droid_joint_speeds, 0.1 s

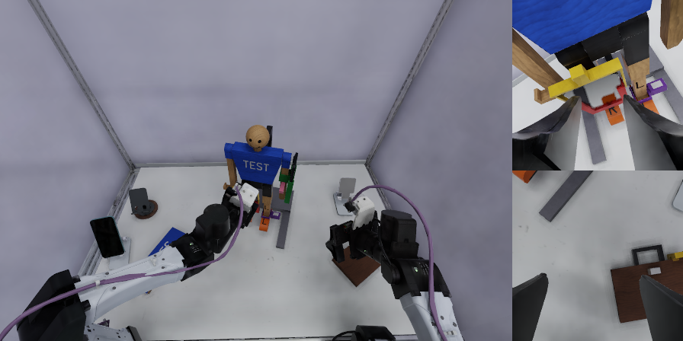R joints -3 47 49 -41 -20 -15, 250 -269 211, 76 31 -57, 37 -93 -1, 89. L joints -48 85 54 23 -22 14, 359 9 253, 89 -44 -11, -45 -84 -29, 40. Camera -79 -18 836, 69 -1 -72, -2 -100 0

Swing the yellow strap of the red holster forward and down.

[0.00, 0.00, 0.00, 0.00, 0.00, 0.00, 0.00, 0.02, 0.06, 0.38, -0.75, -0.29, -0.72, 0.56]
